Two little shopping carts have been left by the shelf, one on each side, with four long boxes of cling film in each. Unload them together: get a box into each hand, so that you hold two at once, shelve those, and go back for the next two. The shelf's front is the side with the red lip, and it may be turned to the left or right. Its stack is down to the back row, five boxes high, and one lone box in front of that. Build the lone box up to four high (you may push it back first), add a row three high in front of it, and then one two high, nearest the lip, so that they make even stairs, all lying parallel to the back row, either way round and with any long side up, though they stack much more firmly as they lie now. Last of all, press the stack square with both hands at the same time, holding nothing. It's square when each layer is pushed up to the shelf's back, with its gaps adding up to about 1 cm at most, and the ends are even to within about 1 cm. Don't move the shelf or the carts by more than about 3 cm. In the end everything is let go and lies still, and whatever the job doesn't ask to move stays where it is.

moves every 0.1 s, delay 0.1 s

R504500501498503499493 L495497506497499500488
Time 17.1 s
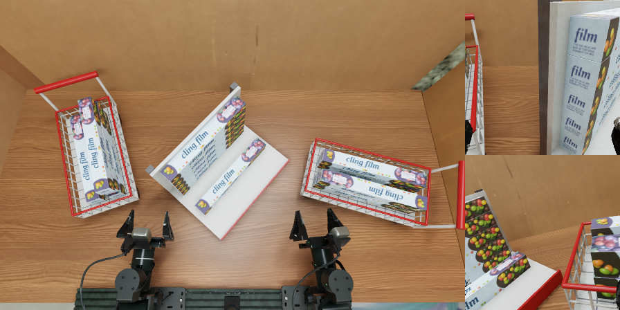C571 R557698277490502599595529509096 L440701276504506600600501496097

R507500503496506499493 L489495512494498500488
R513498504493510498484 L481490521489496500477
R519494505492514498487 L478476526489496500482
R520490505494515498494 L481467526493498500492
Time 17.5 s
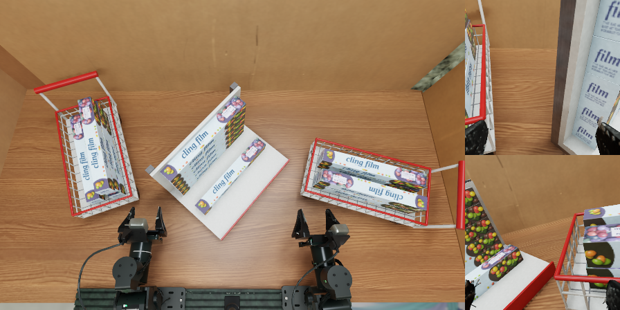C571 R559700278496511599596528501078 L434704282497523597600499503068

R521490505494516499490 L481467528493498501491
R522491505492517499490 L479467530492498501491
R522491505493517500495 L478468530492497502495
R523490506493518501493 L475469531492497501500
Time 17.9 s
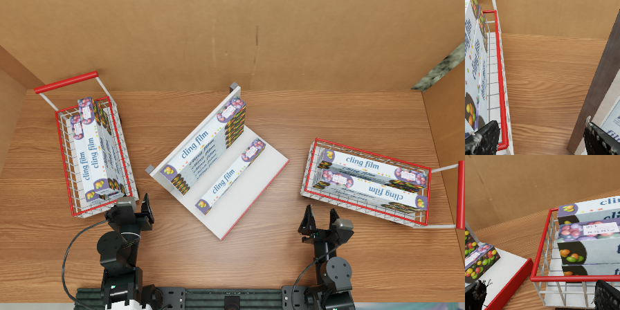C571 R563700279508520598596525487069 L428700289494536593600498507060

R523490506493519502494 L473470532491496501500
R522490505494518502500 L474470532491496501500
R522489505495518503500 L473471533491496501500
R523489505494518503500 L470469533492496502500
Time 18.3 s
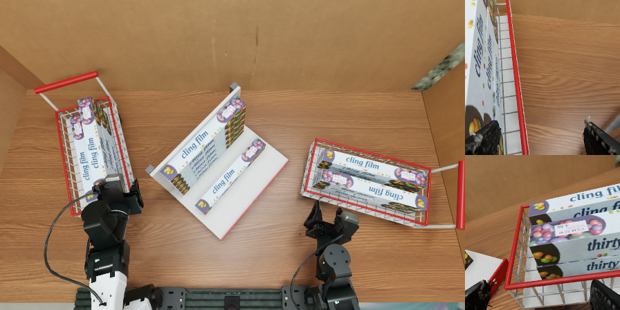C571 R569700281524533591592522468063 L420697300491555583599497513059

R521489505495518503500 L469470532493495502500
R521489506495518504500 L468473532492495501500
R523489505495519505500 L466474533490494501500
R522489505496518505500 L467475533491494501500
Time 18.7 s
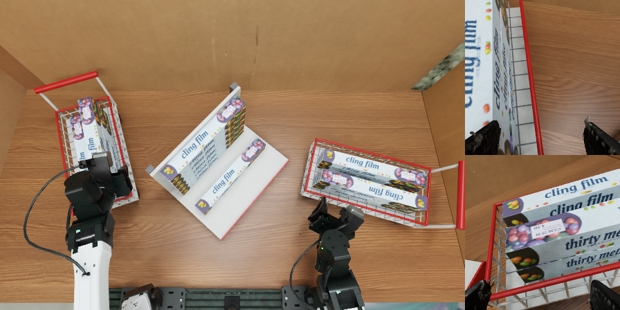C571 R574700282536545582586519452063 L412693309489568572598497518059

R523488506497519505500 L466476534492494501500
R523488506497520505500 L464478534491494501500
R521489506498519505500 L464481532492494501500
R522488506498520506500 L464485532491494500500
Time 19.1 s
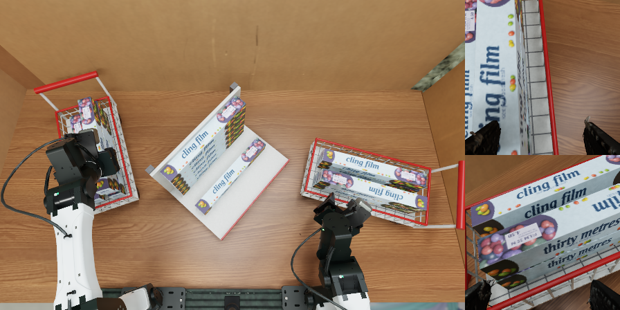C571 R579700284546554571577516438063 L404690319487579560597498524059

R523489506497521506500 L463487533490493499500
R521487506499519506500 L465488532492494500500
R522489507499520506500 L470500526495494501500
R525488508498523507500 L475510520497495501500
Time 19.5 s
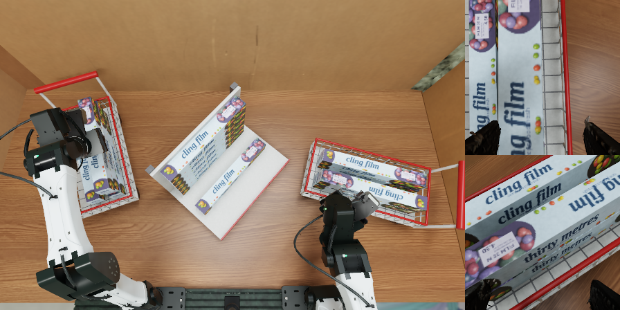C571 R584700285553564556564513424063 L395690328487587547596499529059

R527489510497525509500 L481508513498496501500
R527490510498526510500 L486502507500497501500
R525490510499526510500 L489494504502497501500
R523491511499525511500 L491490504503497502500
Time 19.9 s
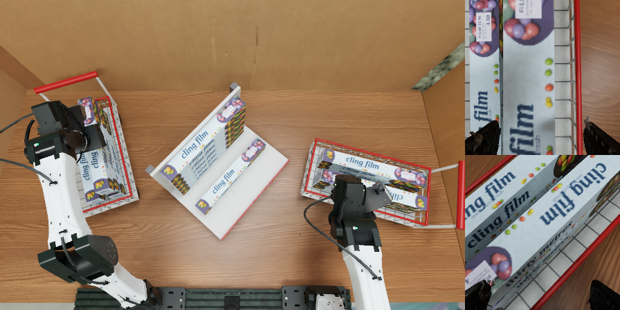C571 R592699286557575534543508410063 L393695330487589544595499530059

R522493513500525512500 L491490504503498502500
R521494513501525512500 L491490504503498502500
R520495513501525512500 L493494503
R519495513501525512500 L495499501
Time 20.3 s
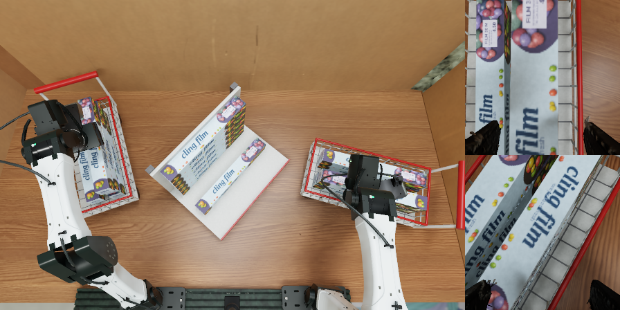C571 R598698288554582517522506403063 L392692331485588546595500531059

R519496514502526512500 L498501501
R518497514502526512500
R517500514503525512500
R516503513503523511500
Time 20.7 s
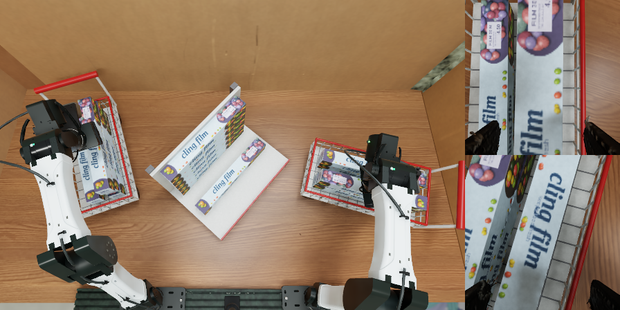C571 R605697292544590500493503400063 L391692331484588546595500532059

R512504510503518508500
R508506508503513506500
R505507505503510504500
R505508504502508503500
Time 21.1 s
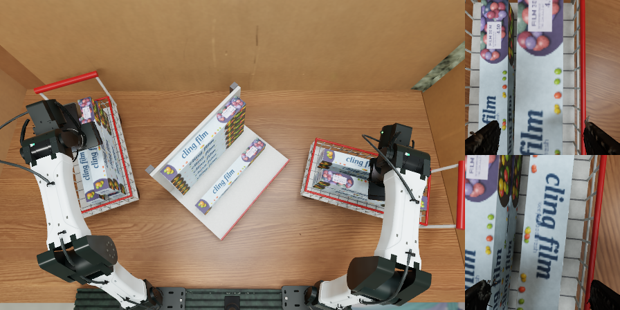C571 R607698294536593496480503402063 L391692331484588546595500532059

R506509503501507502500
R507510503501507502500
R507509503500506501500
R506506502500505501500
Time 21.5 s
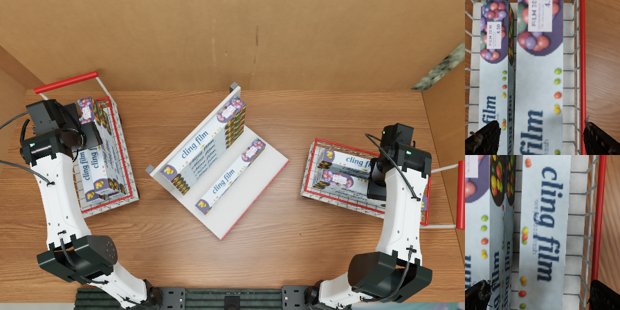C571 R607700294533594494476503403063 L391692331484588546595500532059

R505504503501504500500
R505502503501504499500
R506501502501503499500
R506501502501503499500
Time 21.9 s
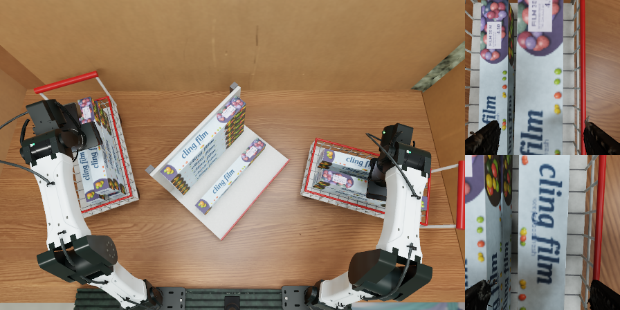C571 R607702294532594493474502404063 L391692331484588546595500532059

R505501502
R504500502
R502500502
R502499502
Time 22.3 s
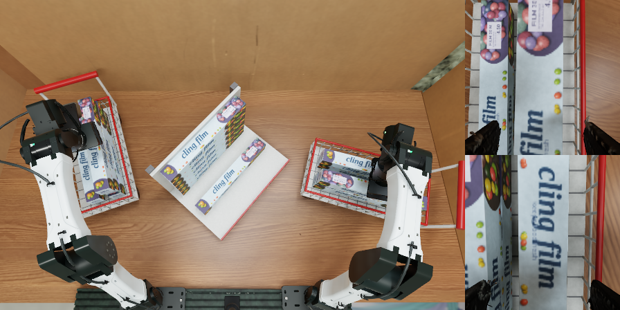C571 R608702294532594493472502404063 L391692331484588546595500532059

hold
hold
hold
hold
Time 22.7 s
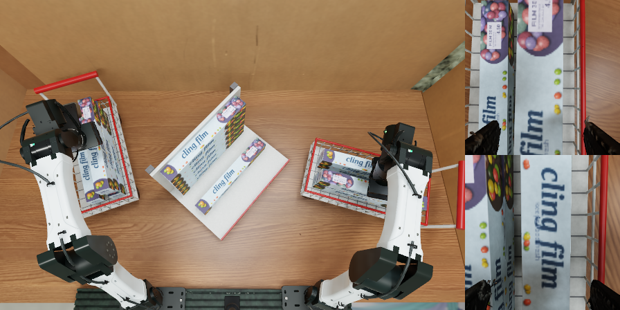C571 R608702295532594493471503404063 L391692331484588546595500532059

R501507499498500500500 L500506499
R502513498495500500500 L500513499
R501524497495500500500 L501526495
R501532496496500500500 L503538490496500498500
R499534492496500500500 L504534489497500498500
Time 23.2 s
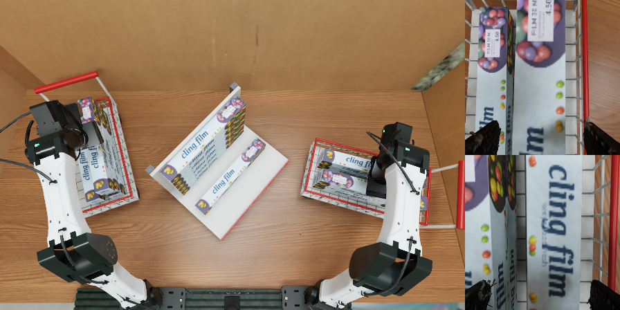C571 R609706296533594493471503404063 L390697334484586548595500532059

R497532490495500501500 L504526489
R497523490496500501500 L505512489
R497514492497500501500 L505502489
R497507492497500501500 L504494490
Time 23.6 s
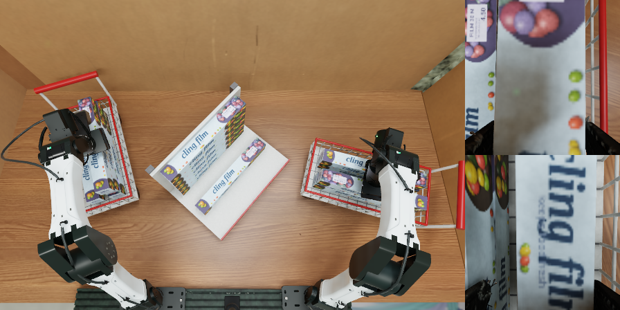C571 R610714296533594492471502404063 L390708333485588545595500532059

R497506493497500501500 L504492491
R497506493 L504492491
R497505493 L504493491
R498504494498500501460 L503494493500500500460
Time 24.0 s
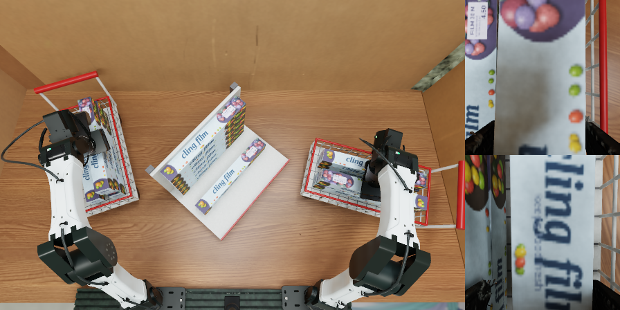C571 R609715295533594490471500404063 L390706332484587546595500533059

R499502496499499501460 L502497496500500500460
R499501498500499500460 L502501497499500500461
R499500498500499500463 L502502498499500500464
R499499498500500500464 L501502499499500500464
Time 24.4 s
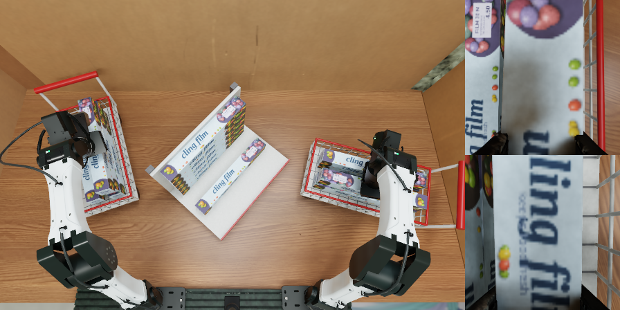C571 R609715295533594490471500404037 L390705331484587546594500533036

R499499498499500500464 L501502499500500500464
R499499499
R500495501 L501498501
R501492503 L500494504
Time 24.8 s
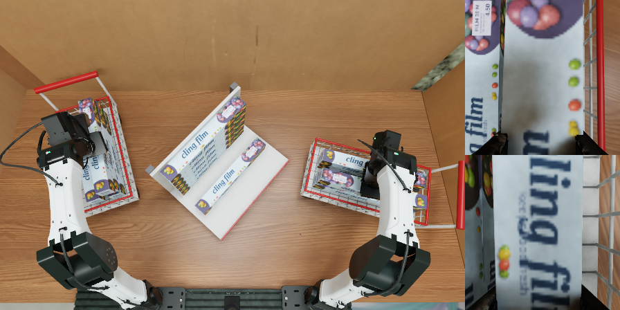C571 R609715295533594490471500404037 L390705331484587546594500533037

R501484503 L499486504
R502478504 L499478505
R496467510506497498490 L498475507
R490459512511495497490 L496471512503500501490
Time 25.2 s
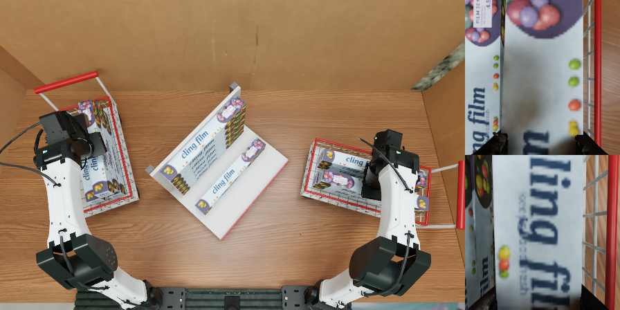C571 R609712293532594487471496404037 L391703328485589543594500533037

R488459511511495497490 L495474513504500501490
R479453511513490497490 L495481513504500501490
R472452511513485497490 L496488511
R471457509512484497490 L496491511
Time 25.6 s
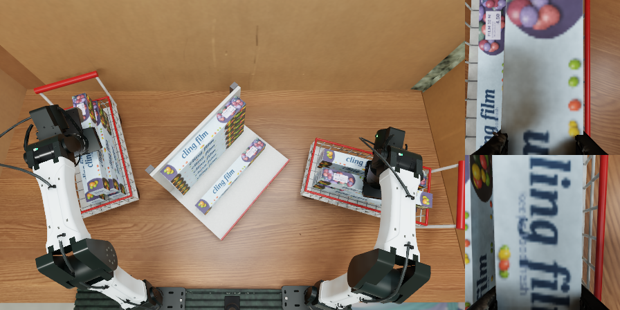C571 R604703294535594497478505403037 L391695329485588545594500533037

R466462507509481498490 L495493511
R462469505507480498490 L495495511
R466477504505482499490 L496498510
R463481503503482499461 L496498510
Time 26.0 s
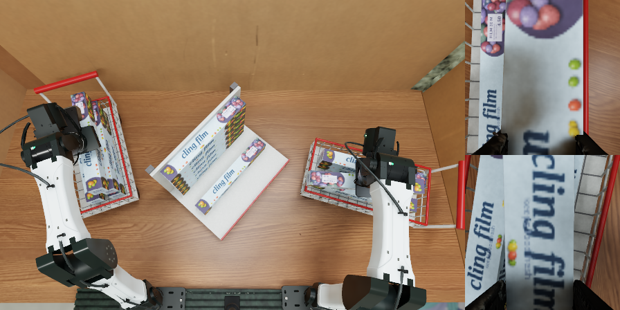C571 R593693296537592512496514401006 L391693329484588545594500533037

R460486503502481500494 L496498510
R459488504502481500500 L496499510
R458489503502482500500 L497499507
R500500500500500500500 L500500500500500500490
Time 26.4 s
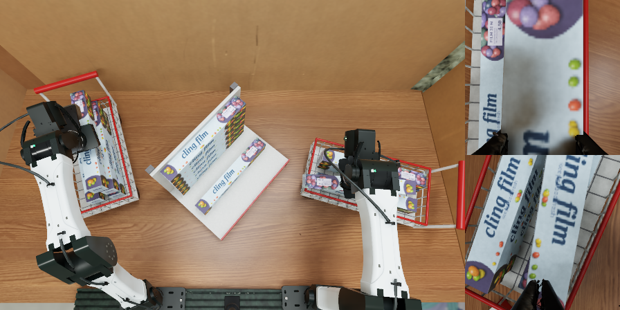C571 R582690298535591520514516402000 L390694331484588545594500533037

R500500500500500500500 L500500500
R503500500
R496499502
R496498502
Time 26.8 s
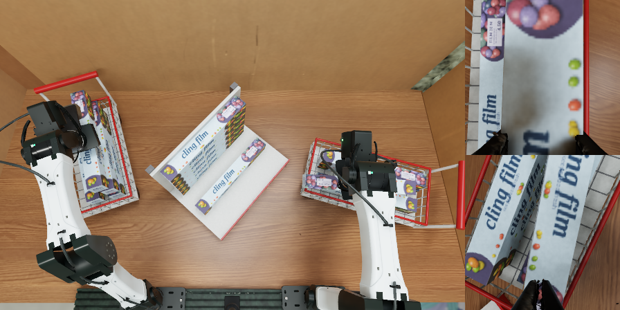C571 R583690297536592519513515402000 L390694331484588545594500533037

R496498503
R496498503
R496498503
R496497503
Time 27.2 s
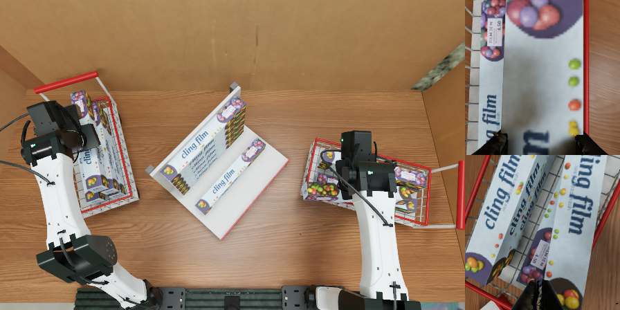C571 R582690297535592519513515402000 L390694331484588545594500533037

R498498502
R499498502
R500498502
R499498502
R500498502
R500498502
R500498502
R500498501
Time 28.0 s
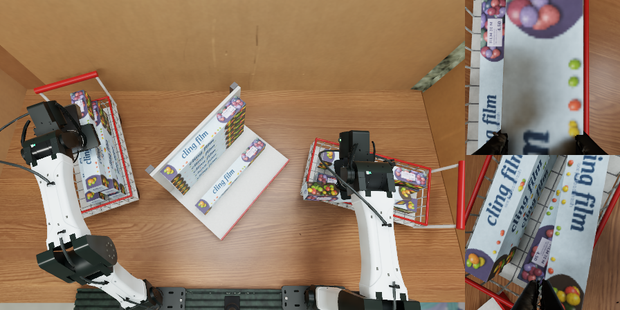C571 R582690297535592519514515402000 L390694331484588545594500533037

hold
hold
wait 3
R508503502500501499534
R516505504501503498534
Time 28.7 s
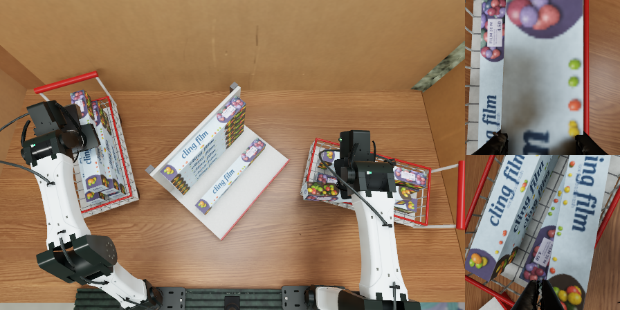C571 R582690298535591520514516402015 L390694331484588545594500533037

R528510508502505496540
R540515508500508495526
R539519503497507495514
R540521503496509495500
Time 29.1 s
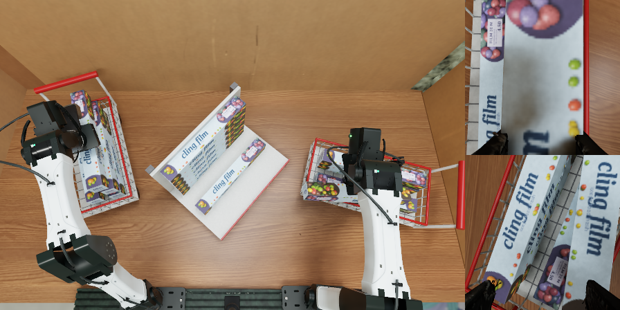C571 R591691302540589523508521403059 L390694331484588545594500533037

R541520505496510495500
R541519506496511495500
R538513511496514495500
R533504514497515495500
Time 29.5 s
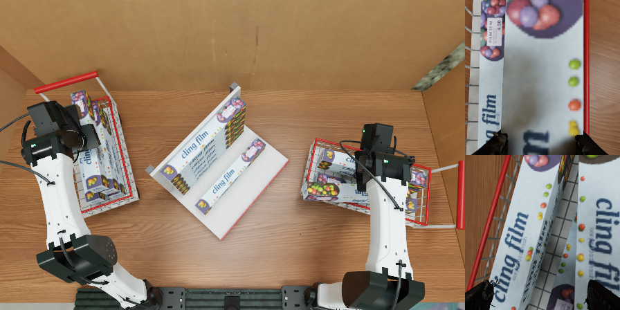C571 R602696305545588515499517401059 L390694331484588545594500533037

R527501511498515496500
R523503508497516497500
R520503508497517497500
R518503508498516498500
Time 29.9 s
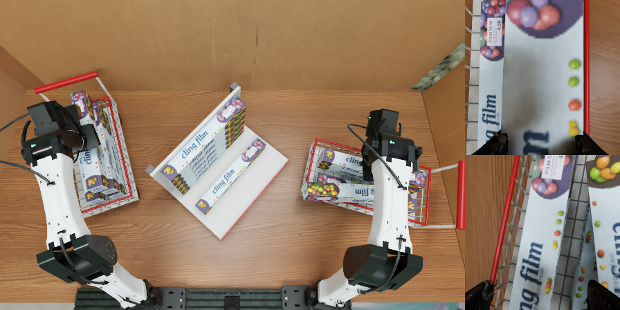C571 R607696309549587506489513402059 L390694331484588545594500533037

R515507505499513498500
R513509500500510498500
R511510498500508499500
R510511497499507499500
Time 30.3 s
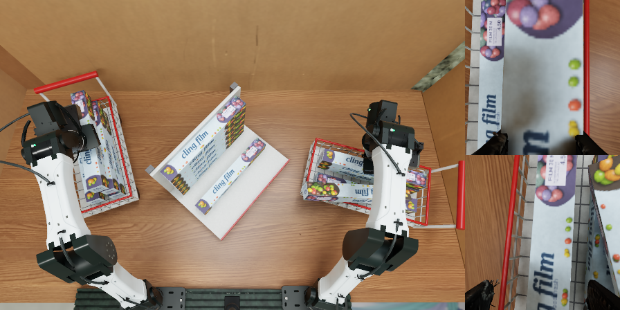C571 R610697312550586501479513403059 L390694331484588545594500533037

R509513497498506499500
R509513498498506499500
R509511497498505499500
R508508497499504499500
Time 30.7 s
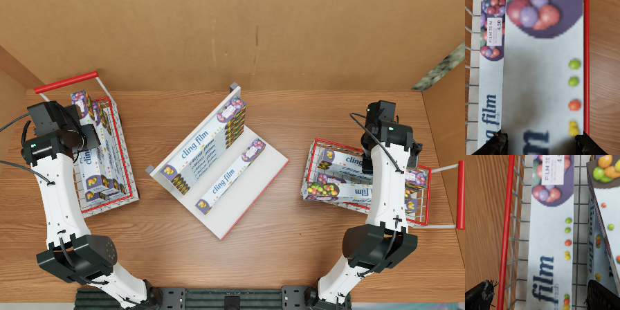C571 R610700312550586498477511403059 L390694331484588545594500533037

R508505497499504499500
R508505496499504500500
R507505497500504500500
R507505496499503500500
R506504497
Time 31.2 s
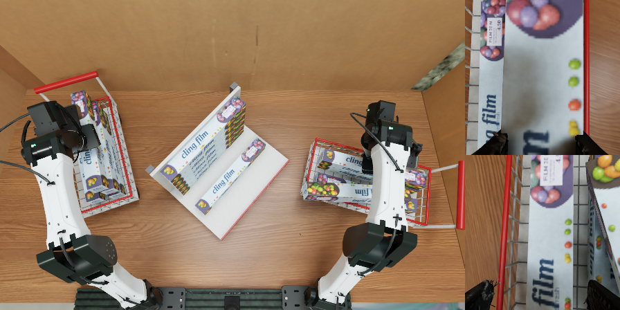C571 R611700312551586497475512404059 L390694331484588545594500533037

R503504498
R501503499
hold
hold
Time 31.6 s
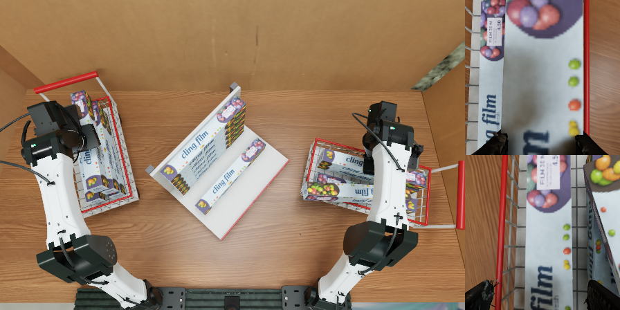C571 R612701312551586496474511404059 L390694331484588545594500533037

hold
R500507498498501500500
R500514497496501500500
R500526496492501501500
R499535496489500502500
R499537496490500503500
R499535496492500502500
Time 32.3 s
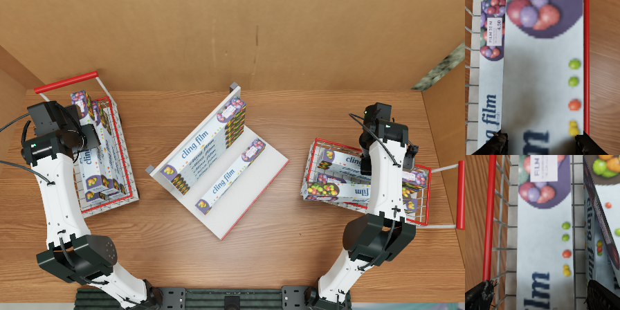C571 R612710311549586488473502404059 L390694331484588545594500533037

R499521497496500501500
R499511498
R499505499
R499504499
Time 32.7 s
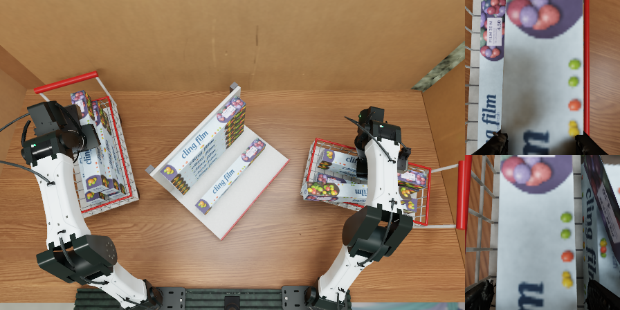C571 R612714311548586485473499404059 L390694331484588545594500533037

R499504499
R499503499
R499501500500500500460
R500500500500500500460
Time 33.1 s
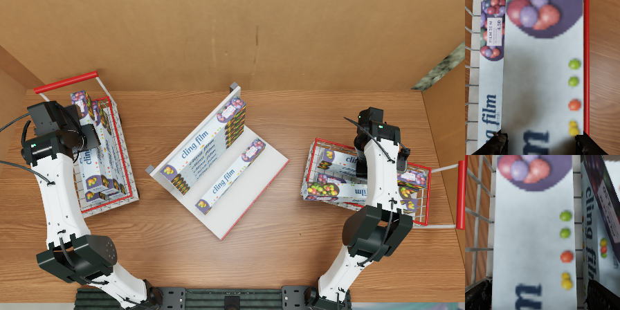C571 R612715311549586485473499404039 L390694331484588545594500533037

R499500500500500500462
R499500500500500500465
R499500500500500500465
R500500500500500500465
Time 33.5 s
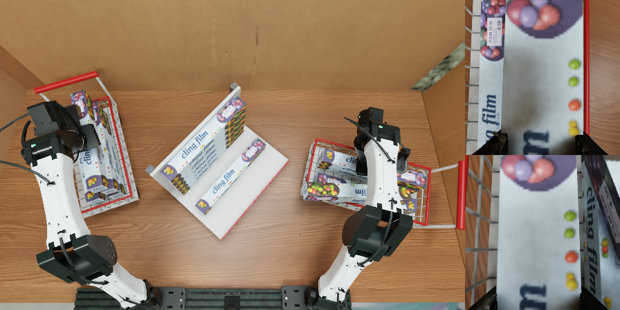C571 R612715311549586485472499404036 L390694331484588545594500533037

R500497501
R501493503
R501486503502500500490
R501478504504500499490
R496465506510498498490
R491453509515496497490
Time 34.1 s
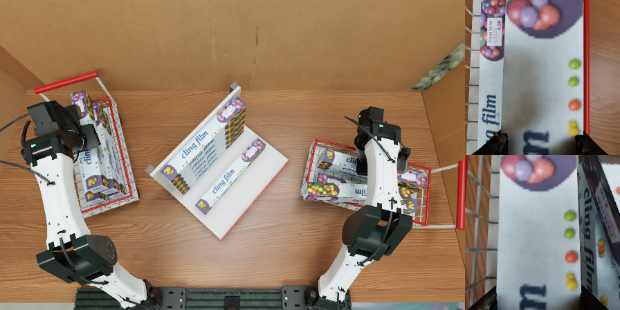C571 R612714310548586484472498404036 L390694331484588545594500533037

R491453507515496497490
R482449508515491497490
R472452509513487498490
R467457509511484498490
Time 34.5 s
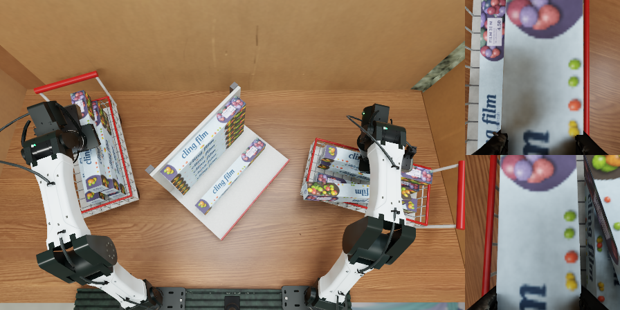C571 R609704312551586496477510403036 L390694331484588545594500533037

R462460509509482499490
R459463507507481500490
R460466506506481500490
R457470505506481500490
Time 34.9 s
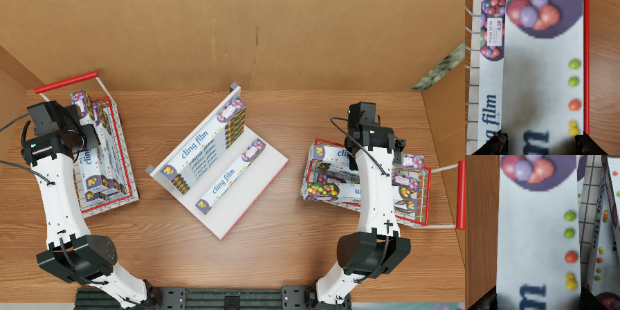C571 R597698315552585509493515401036 L390694331484588545594500533037

R456473503506481501490
R454474501506482501490
R466476500505486501490
R466478500505487501490
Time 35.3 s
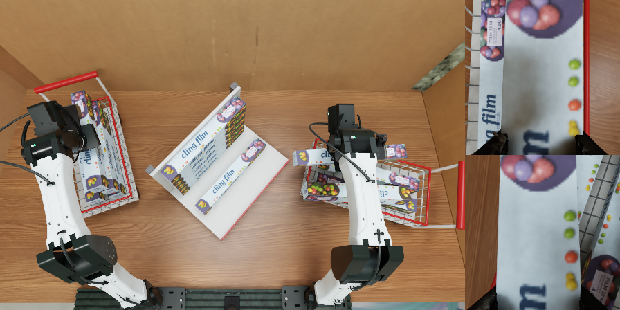C571 R584695317549585519510516402036 L390694331484588545594500533037

R462481499504486501490
R455481498504485501490
R465481498505488501490
R466481497505488501490
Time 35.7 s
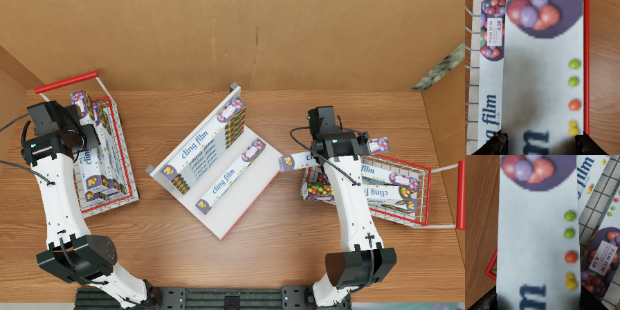C571 R572695317546585524522515404036 L390694331484588545594500533037

R463482496505488501490
R457483496505486501490
R465483497505489501490
R467484496505490502490
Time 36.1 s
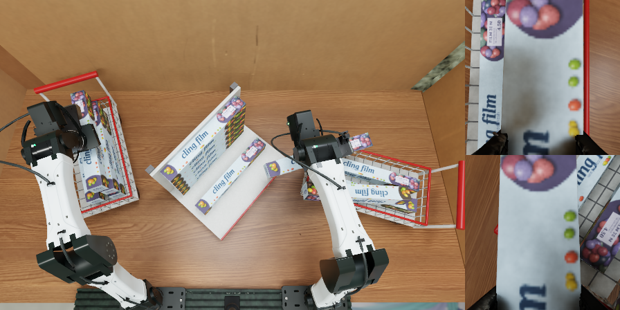C571 R562695317544586528531515406036 L390694331484588545594500533037

R464485496505489502490
R458487495504488502490
R466485496504490502490
R467488496504491502490
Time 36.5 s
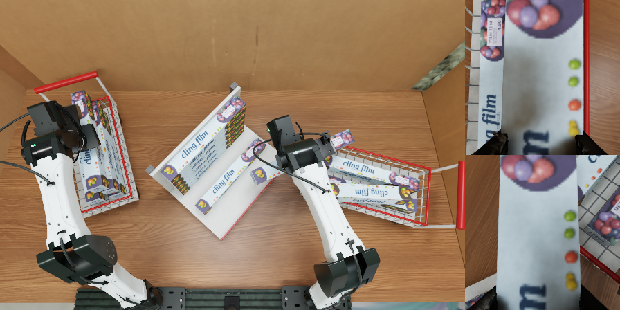C571 R549696315540586533543514411036 L390694331484588545594500533037

R463490496504490502490
R457493496503489502490
R466493498503491502490
R467497499503492502490
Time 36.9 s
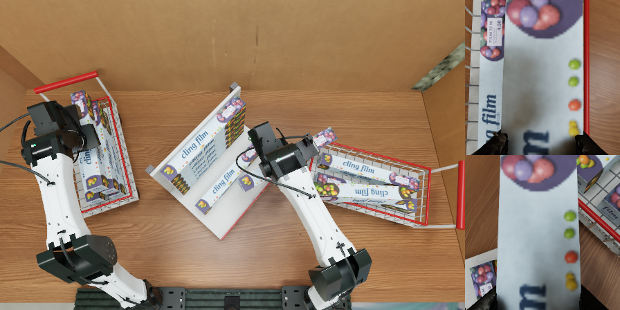C571 R538696313536586537552514416036 L390694331484588545594500533037

R463500500502492502490
R456504499501490501490
R464500500502492501490
R465498501503492502490
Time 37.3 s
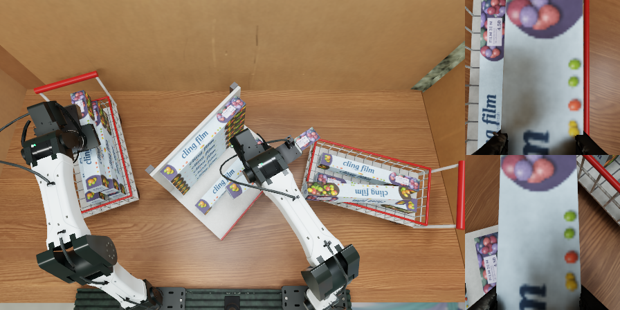C571 R528701312534586537559511420036 L390694331484588545594500533037

R462497502504492503490
R457500502504491503490
R464499501503493503490
R465501501503493503490
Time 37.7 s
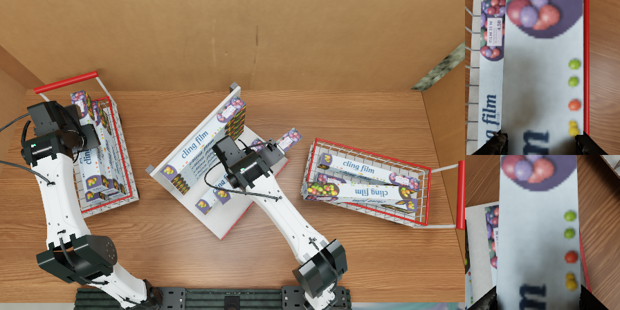C571 R519704311532586540565511425036 L390694331484588545594500533037

R465501502503493503490
R464503502503493503490
R465502501502493503490
R474497502503495503490
